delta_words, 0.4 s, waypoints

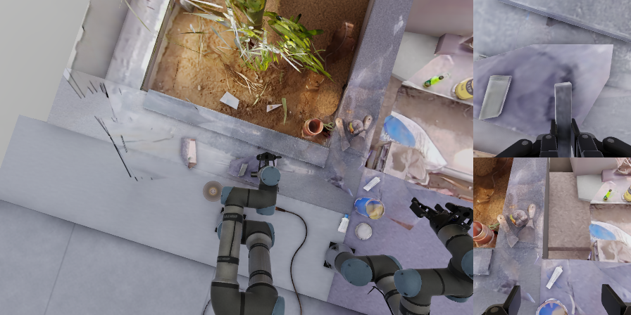R 710 997 -120, 14 87 48, 96 0 -28, 87. L 128 1310 -18, 0 100 0, 100 0 -1, 17. Camera 1422, 0 100 5, 100 0 0

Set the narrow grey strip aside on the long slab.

L left 134 down 24 away 82 cw 1 close 17
